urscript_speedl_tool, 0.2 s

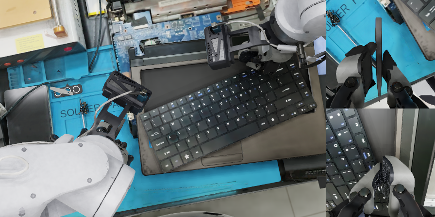R 161 852 215, -25 96 -16, -9 14 99, 0. L -89 818 66, 1 97 26, 87 12 -48, 6. Camera 896, 0 99 15, 100 0 0

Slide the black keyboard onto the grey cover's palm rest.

speedl(in_tool([0.001, -0.011, 0.024, 0.00, 0.03, -0.01]), a=5) # right
rq_move(255) # right
speedl(in_tool([0.018, -0.037, 0.046, 0.14, 0.07, -0.62]), a=5) # left
rq_move(255) # left
